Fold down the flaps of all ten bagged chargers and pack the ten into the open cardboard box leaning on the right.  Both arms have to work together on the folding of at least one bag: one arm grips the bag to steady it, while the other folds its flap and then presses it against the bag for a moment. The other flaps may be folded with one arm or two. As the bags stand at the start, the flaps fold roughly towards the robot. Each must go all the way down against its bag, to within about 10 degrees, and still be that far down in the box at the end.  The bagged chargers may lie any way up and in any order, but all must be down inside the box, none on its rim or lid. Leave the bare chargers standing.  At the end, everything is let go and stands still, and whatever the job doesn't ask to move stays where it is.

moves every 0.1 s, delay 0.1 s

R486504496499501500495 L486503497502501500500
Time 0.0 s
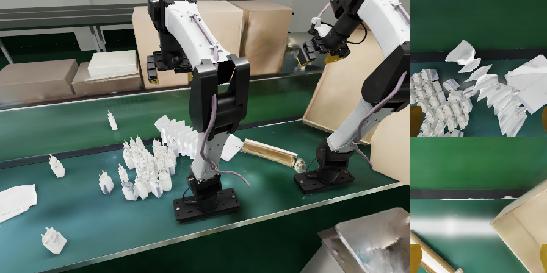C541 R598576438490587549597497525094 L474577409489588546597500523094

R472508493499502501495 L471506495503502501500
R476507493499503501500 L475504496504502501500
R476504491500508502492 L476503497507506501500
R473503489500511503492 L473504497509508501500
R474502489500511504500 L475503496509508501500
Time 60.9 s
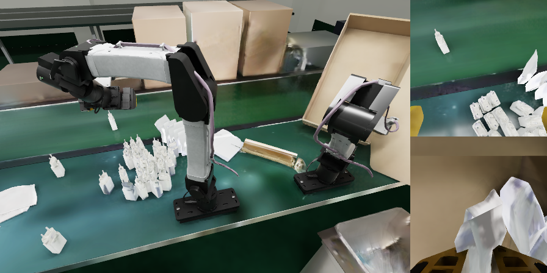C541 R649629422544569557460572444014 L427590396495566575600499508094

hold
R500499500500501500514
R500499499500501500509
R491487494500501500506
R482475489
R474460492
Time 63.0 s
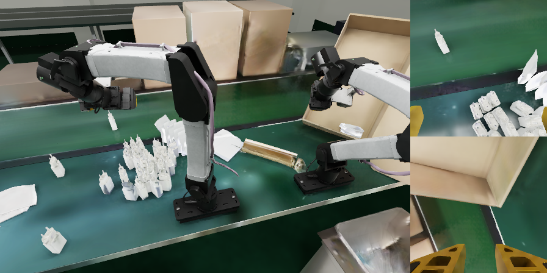C541 R603609426523577559485563423023 L427590396495566575600499508094

R464480512499491499500
R464481511499490499500
R462482510499489499500
R461482509499489499500
R459484508498488499500
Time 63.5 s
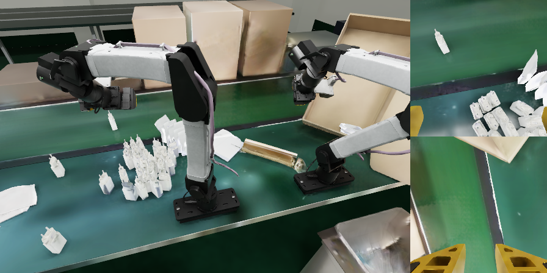C541 R586606430514581557502557418023 L427590396495566575600499508094

R458485507498488500500
R457486505498487501500
R455487502497487501500
R454488500496486500500
R453489500496485500500
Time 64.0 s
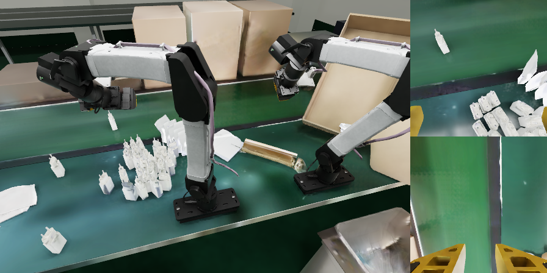C541 R569604432504585553519552416023 L427590396495566575600499508094

R453490497496485501500
R454491494496484500500
R454492492496484500500
R454493490496483500500
R454495488496483500500
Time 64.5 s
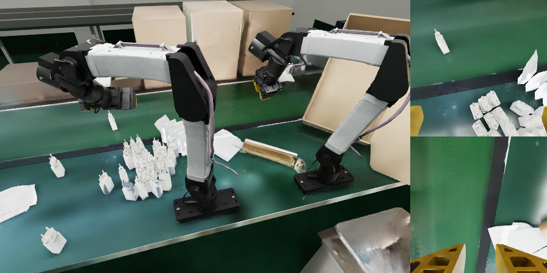C541 R551603431495588546536545418022 L427590396495566575600499508094

R455495486495483500500
R455496483495483500500
R456497481495483500500
R458498480496484500500
R459499478496484500500
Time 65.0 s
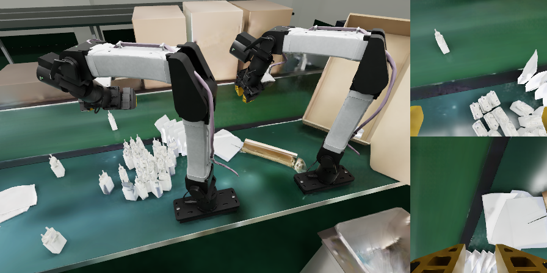C541 R534604425486592537553539425022 L427590396495566575600499508094

R460500476495484500500
R468499480496487500500
R468500479496487500500
R467500476497487500500
R464501474497488500500
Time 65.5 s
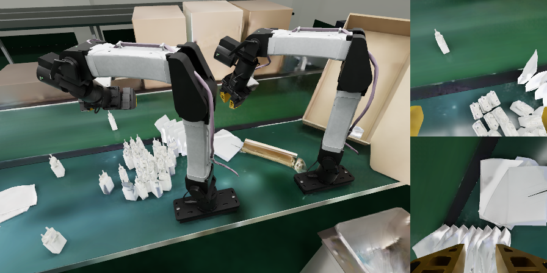C541 R520606418481594528567534433022 L427590396495566575600499508094

R466501474497490500500
R469501477498493501500
R472500478499495501500
R474499480499497501500
R475499482
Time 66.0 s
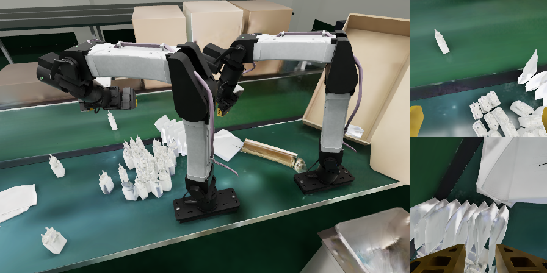C541 R509609408478595522575531441022 L427590396495566575600499508094

R478499484
R480500484
R481499486
R482498488
R487497493
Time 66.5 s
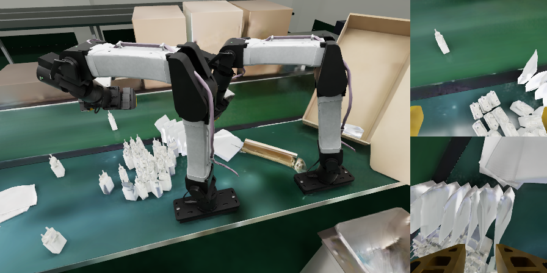C541 R501610402477595520576530442022 L427590396495566575600499508094

R488497494
R489497495502502500500
R488497494
R491497496503502500500
R491497497503502500500
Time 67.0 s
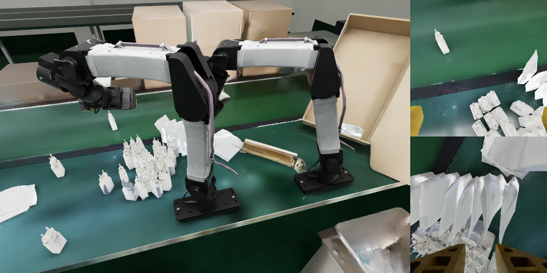C541 R497611400477595519576530442022 L427590396495566575600499508094

R491496497503502500500
R490497497503502500500
R490497496503502500500
R492497497503502500500
R494497498503502500500
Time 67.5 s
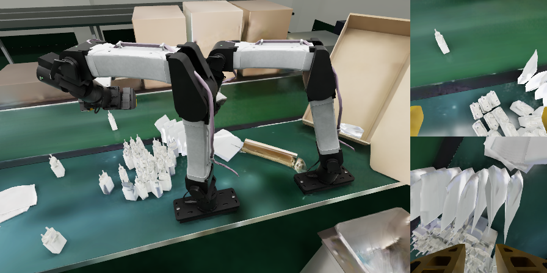C541 R494611398477595519576530442022 L427590396495566575600499508094

R496496500503502500500
R497496500503502500500
R497497500
R498497500
R498497500
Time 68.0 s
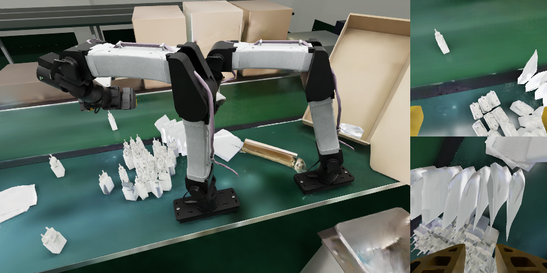C541 R493611398477595520575531442022 L427590396495566575600499508094

R499498501
hold
hold
hold
hold
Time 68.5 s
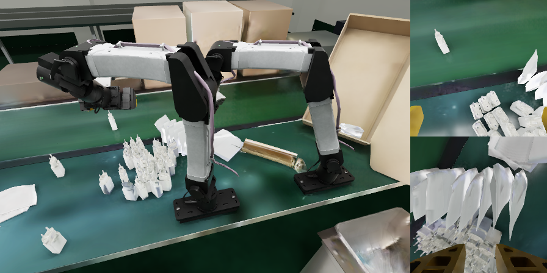C541 R493610398477595523574532441022 L427590396495566575600499508094

R506513496
R513526494
R519530492
R518521494
R511511496
R509510498
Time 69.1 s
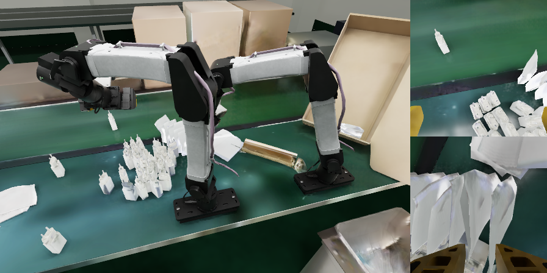C541 R495623396479595522575530441022 L427590396495566575600499508094

R509513498
R508512498
R508510498
R508506497
R509503497
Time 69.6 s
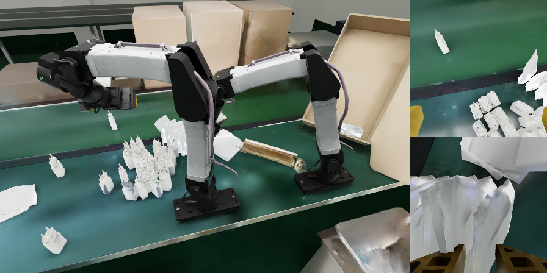C541 R496631396479595522575530441022 L427590396495566575600499508094

R508498498
R506494499
R505492499
R505492499
R503492501500500502490
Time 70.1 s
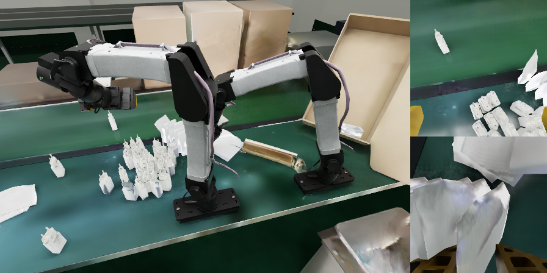C541 R497632396479595522575530441022 L427590396495566575600499508094

R500495502500500501490
R499498502499500500489
R499499502499500500493
R499499502
R499499502
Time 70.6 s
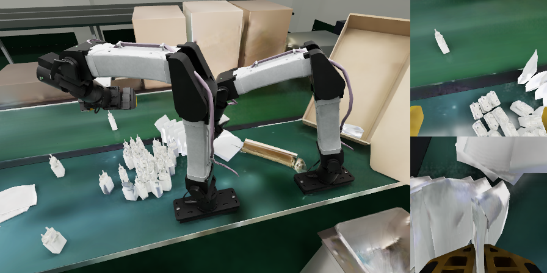C541 R497631395477595522575532442003 L427590396495566575600499508094

R499499502
R499499502
hold
R498498500
R498498500499499500514
R497497499500499500514
R499490498500499501507
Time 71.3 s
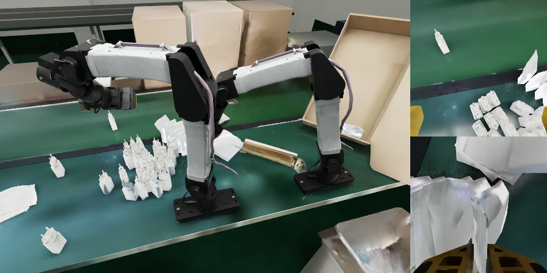C541 R498630395478595522575531442012 L427590396495566575600499508094

R502483497501499502500
R501473499503500504500
R498462501505500507500
R490455506506500509492
R485455509507500509492
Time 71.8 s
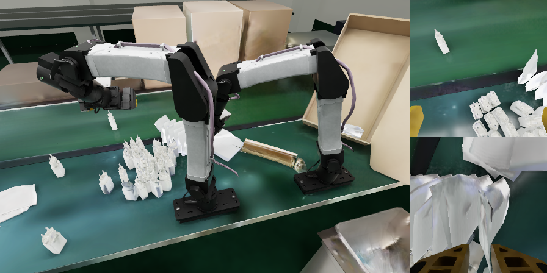C541 R498623395475594523574533442014 L427590396495566575600499508094

R483462510507500507488
R483469512507500505493
R489484510506500502500
R494499507504500499500
R500511505503500496500
